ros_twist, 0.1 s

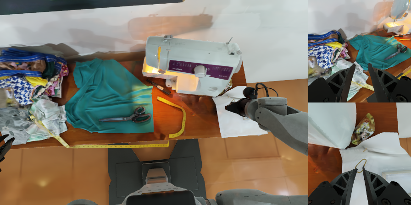R 342 -369 109, 34 3 -94, -3 -100 -5, 17. L 259 502 266, 70 -42 -58, -51 -86 1, 29. Camera 176 0 929, 24 -2 -97, -9 -100 0

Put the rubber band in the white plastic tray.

right_twist: {linear: {x: -0.062, y: -0.236, z: 0.003}, angular: {x: -0.13, y: 0.07, z: 0.17}}
right_gripper: {position: 0.000}
left_twist: {linear: {x: 0.000, y: 0.000, z: 0.000}, angular: {x: 0.00, y: 0.00, z: 0.00}}
left_gripper: {position: 0.029}
